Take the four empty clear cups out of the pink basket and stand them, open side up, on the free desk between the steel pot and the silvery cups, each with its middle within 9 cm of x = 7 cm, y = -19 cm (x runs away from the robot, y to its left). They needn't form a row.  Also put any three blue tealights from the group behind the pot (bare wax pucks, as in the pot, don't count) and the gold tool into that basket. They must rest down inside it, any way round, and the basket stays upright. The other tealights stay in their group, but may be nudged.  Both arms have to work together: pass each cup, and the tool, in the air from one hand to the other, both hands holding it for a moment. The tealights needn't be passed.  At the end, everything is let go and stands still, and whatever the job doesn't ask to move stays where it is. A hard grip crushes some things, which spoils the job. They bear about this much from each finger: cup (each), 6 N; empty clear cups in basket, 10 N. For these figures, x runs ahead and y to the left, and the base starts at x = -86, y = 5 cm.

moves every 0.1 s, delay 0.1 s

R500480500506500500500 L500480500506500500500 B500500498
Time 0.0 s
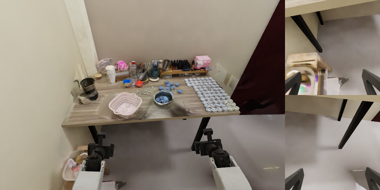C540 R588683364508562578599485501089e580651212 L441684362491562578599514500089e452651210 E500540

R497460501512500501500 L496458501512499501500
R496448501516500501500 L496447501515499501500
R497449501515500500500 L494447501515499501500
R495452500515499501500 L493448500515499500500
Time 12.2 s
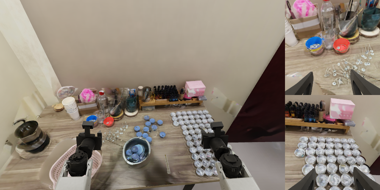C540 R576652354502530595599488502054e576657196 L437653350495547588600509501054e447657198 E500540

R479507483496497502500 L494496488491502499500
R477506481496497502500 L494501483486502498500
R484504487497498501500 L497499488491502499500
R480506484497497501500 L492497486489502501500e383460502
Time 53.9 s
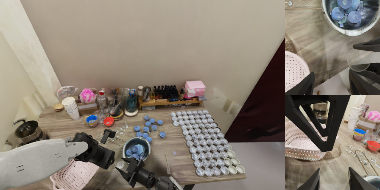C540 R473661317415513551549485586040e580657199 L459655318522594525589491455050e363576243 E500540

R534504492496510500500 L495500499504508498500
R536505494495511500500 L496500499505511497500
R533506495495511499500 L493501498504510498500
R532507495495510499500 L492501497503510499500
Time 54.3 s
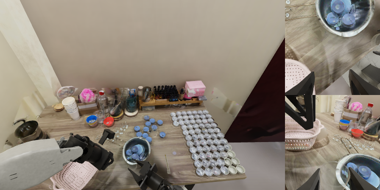C540 R488662316424517563562489578040e584655188 L458655318529592528581491442050e361574239 E500540

R534507498495511500500 L493500499502511499500
R532507500495511500500 L494499500501510500500
R532509502495511499500 L493499503502510500500
R532509505495511499500 L494498503502511500500
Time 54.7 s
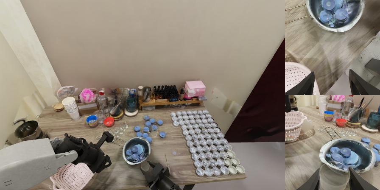C540 R501665317435522572573493568040e585653180 L458655317535591524570491429050e360572236 E500540

R530508505496510500500 L493499502502509500500
R531509507496511500500 L494499502501509501500
R531510508495511500500 L495499502500511502500
R529509508495511500500 L495499503500511503500
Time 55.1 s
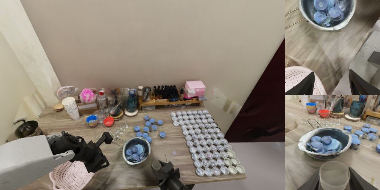C540 R514669320447527580582495556040e584652176 L456655317538591519558492419050e360571236 E500540

R530509509496511500500 L496499504501510502500e501504501
R531509509496511500500 L499499502501511501500e501505501
R530510509496510500500 L499504498500511500500
R530511509496511500500 L499507497499511501500
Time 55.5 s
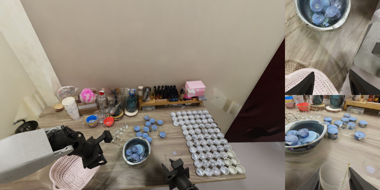C540 R527672324460532586590497543040e580652174 L454653318539591514545495411050e360572237 E500540

R530513510495512500500 L500504499500512503500
R526513509495511500500 L501501503501511503500
R515518511497506500500 L503499504502510502500
R506521514498503500500 L502501503502509502500
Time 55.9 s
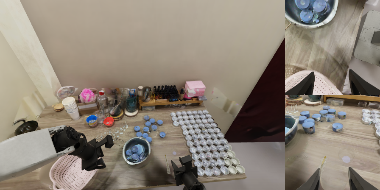C540 R537677328472537589595499531040e577652175 L454655317537592508530496405050e361572239 E500540

R503522515 L502502501500508502500
R503514514500502501500 L502502501500507502500e503507504
R502507509 L502500503501504501500e502508502
R501507504 L502504499501508501500
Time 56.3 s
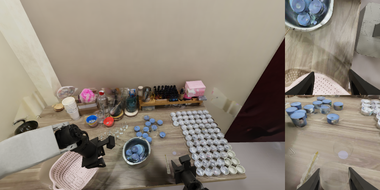C540 R538684333473538588596499529040e575654178 L455654320536593507522499402050e362573242 E500540

R500508502 L501511494500514502500
R500507501 L502506499501510501500
R500503501 L503502504501505500500
L502503503501504500500
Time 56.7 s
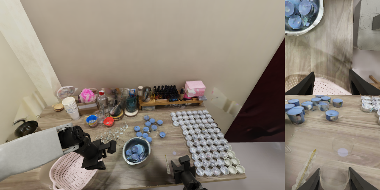C540 R538687333473538588596499529040e575654179 L456657317535594501508498400050e363575243 E500540

R500498501 L501507502501504500500
L502508500501504499500e502509500
L501509500500504500500e502510500
L500510498499503500500
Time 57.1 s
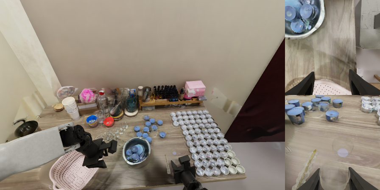C540 R538687333473538588596500529040e575654179 L456658319536593502503501400050e363576244 E500540

L501508495
L501503498
hold
hold
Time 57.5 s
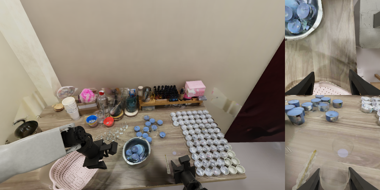C540 R538686333473538589596500529040e575654179 L456660318536593500501500400050e364577244 E500540

R500500500500500500516
R500500500500500500516
R500500500500500500510
hold
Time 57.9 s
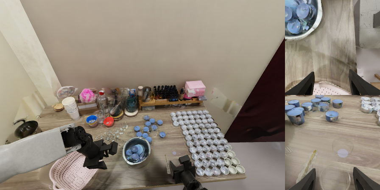C540 R538686333473538589596500529054e575654179 L456660318536593500501500400050e364577244 E500540

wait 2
R500498499
R501495499
R501493497
R501490496
R501485494
R502482492
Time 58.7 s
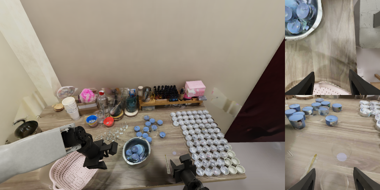C540 R538682332473538589596500529054e574654178 L456661318536593500501500400050e364577244 E500540

R493487488495503503500
R485495485491506506500
R485500488492505505500
R482500489493503506500
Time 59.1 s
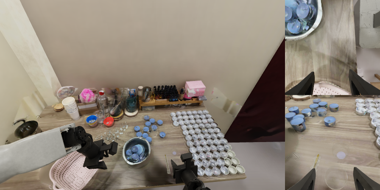C540 R535678328477544587597507523054e569653175 L456661318536593500501500400050e364577244 E500540

R488499490493504505500
R491499491494504504500
R489500491495503504500e495498496
R494501494497502502500e506500499
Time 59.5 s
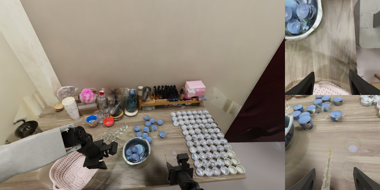C540 R532678326479549584598515516054e562652173 L456661318536593500501500400050e364577244 E500540

R495503496497501501500
R499506496495502502500
R498504497496501502500e506501502 Le500500499
R495503497496502503500e506501502
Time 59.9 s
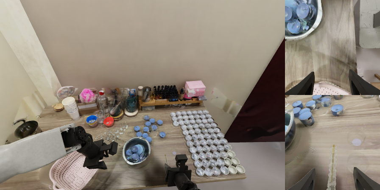C540 R530679324480553582597519512054e562652173 L456661318536593500501500400050e364577244 E500540

R496504496496502502500
R499503498497501501500e505501502 Le500499500
R496502498498501502500
R498501499
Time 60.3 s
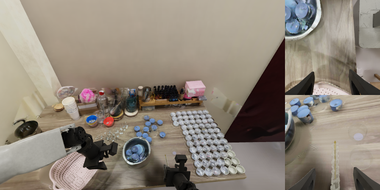C540 R529680323480556581597522509054e563652173 L456661317535594500501499400050e364577244 E500540

hold
hold
R499501498
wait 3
R499503501499500500467
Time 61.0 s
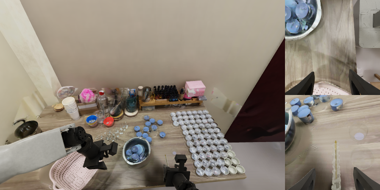C540 R529680323480556581597522509054e563652174 L456661317535594500501499400050e364577244 E500540

R499505503500500500467
R499506504500500500480
R498506505e509503507
R498506505e510503507
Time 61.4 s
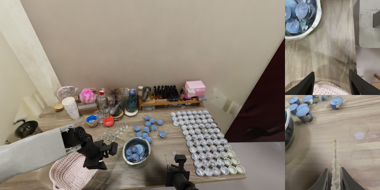C540 R528682324480557580597522508020e564653174 L456661317535594500501499400050e364577244 E500540

R498504504
R501506502
R501507501
R501508501
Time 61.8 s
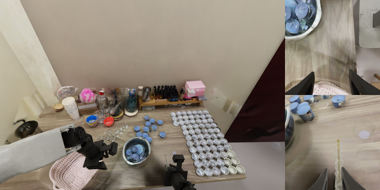C540 R527684325479556580597523509020e566653176 L456661317535594500501499400050e364577244 E500540

R501507501e509501503
R501507501e510501503
R502507502
R501506501
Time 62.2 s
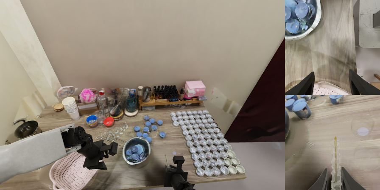C540 R528687325480556580597522509020e567653176 L456661317535594500501499400050e364577244 E500540

R500506500
R499507500
R499508500
R499510499
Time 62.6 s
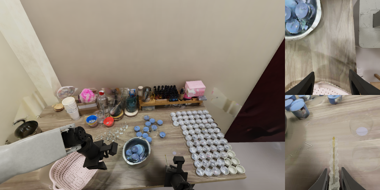C540 R528688326480555581597522508020e568653177 L456661317535594500501499400050e364577244 E500540

R500500500500500500500
R500500500
hold
hold
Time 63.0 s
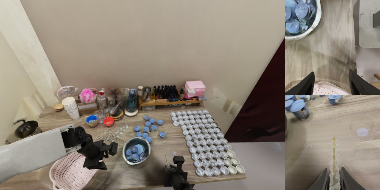C540 R528688326480554582597522509020e568653177 L456661317535594500501499400050e364577244 E500540

R500503500
R500504500
R500504500
R500504500
R500504500
R500504499
R500504499
R500504499
R500504499
R499503499
R500503496
R501503493
R501502494
R500503495
R500502496
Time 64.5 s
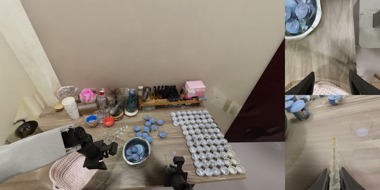C540 R528688326480554582597522509020e568653176 L456661317535594500501499400050e364577244 E500540

R500502496
R500503496
R500503496
R500502497
R500502497
R500502498
R500502498
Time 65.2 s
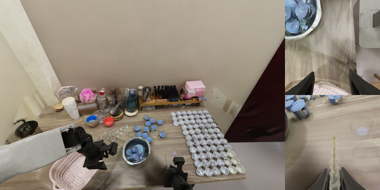C540 R528688325480554582597522509020e568653176 L456661317535594500501499400050e364577244 E500540

R500502499500500500479
R500503499500500500479
R499502499500500500492
R500502500500500500494
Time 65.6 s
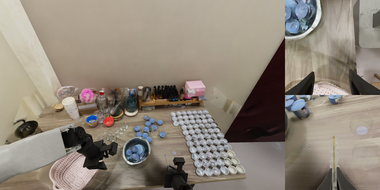C540 R528688325480554582597522509006e568653176 L456661317535594500501499400050e364577244 E500540

R500502500500500500494
R500502500500500500494
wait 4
R500498500
R500494500
R500488500
R500483500
R499474503502493500494
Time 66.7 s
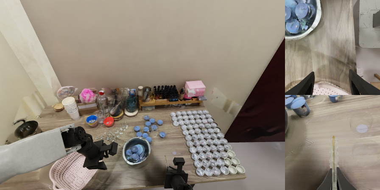C540 R528688323480556580597522509006e570653176 L456661317535594500501499400050e364577244 E500540

R499467505504486499494
R501463507506483498494
R504461511507483498494
R497464509507483499494
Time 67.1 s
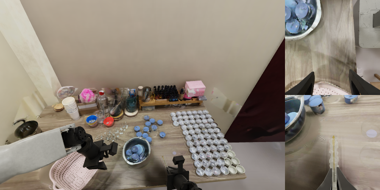C540 R526680322464557574593520530006e582653179 L456661317535594500501499400050e364577244 E500540

R494466508507483498494
R489470505506482498494e545497531
R486470506506482499494e543496535
R486472507506483498494
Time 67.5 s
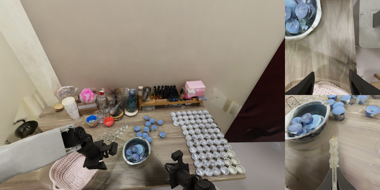C540 R522673321447555564583517554006e598652189 L456661317535594500501499400050e364577244 E500540

R483474507506483498494
R478475505506482499494
R477478505506482499494
R477479506507482499494
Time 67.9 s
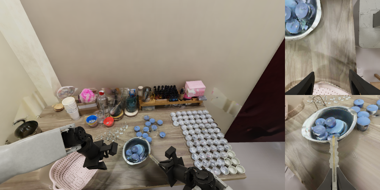C540 R513667319433554551567514573006e609650202 L456661317535594500501499400050e364577244 E500540

R478480507507483499494
R478479507506483499494
R476478506506482499494e515489548
R476478506506482499494e513488549
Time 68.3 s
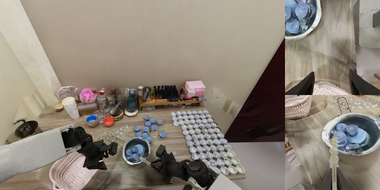C540 R503665318424555534547510588006e614647217 L456661317535594500501499400050e364577244 E500540

R477478508507482499494
R476477508507482500494
R475477506506482500494
R474479505506482500494
